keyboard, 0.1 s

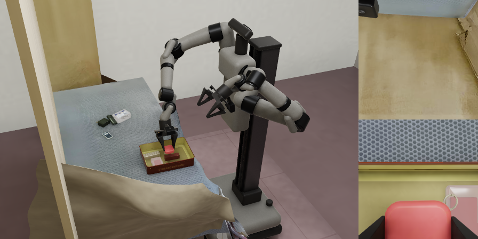R -50 1137 1427, 14 87 -48, -96 0 -28, 43. L 104 875 1355, -74 62 -26, 36 4 -93, 89. Camera 1233, 0 56 83, 100 0 0

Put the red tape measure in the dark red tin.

R> d5 f12 s3 x43 L> x1
